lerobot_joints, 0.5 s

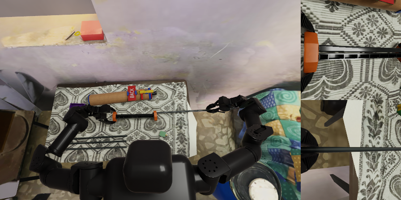R joints -59 -67 89 -48 -38 -37 75, 399 -442 33, 0 62 -78, 100 1 0, 12. L joints -17 65 -32 -108 10 19 -66, 375 238 31, -1 -56 -83, -100 2 0, 68. Camera 72 -13 1153, 35 -1 -94, -4 -100 -1
{"right_j1.pos": -58.9, "right_j2.pos": -66.5, "right_j3.pos": 88.7, "right_j4.pos": -47.9, "right_j5.pos": -37.8, "right_j6.pos": -36.9, "right_j7.pos": 74.8, "right_grip.pos": 12, "left_j1.pos": -16.7, "left_j2.pos": 65.1, "left_j3.pos": -31.6, "left_j4.pos": -108.4, "left_j5.pos": 9.9, "left_j6.pos": 18.7, "left_j7.pos": -65.8, "left_grip.pos": 72}

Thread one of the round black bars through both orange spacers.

{"right_j1.pos": -59.8, "right_j2.pos": -69.6, "right_j3.pos": 89.3, "right_j4.pos": -57.3, "right_j5.pos": -35.7, "right_j6.pos": -31.8, "right_j7.pos": 70.6, "right_grip.pos": 0, "left_j1.pos": -16.7, "left_j2.pos": 65.0, "left_j3.pos": -31.6, "left_j4.pos": -108.4, "left_j5.pos": 10.0, "left_j6.pos": 18.5, "left_j7.pos": -65.8, "left_grip.pos": 55}
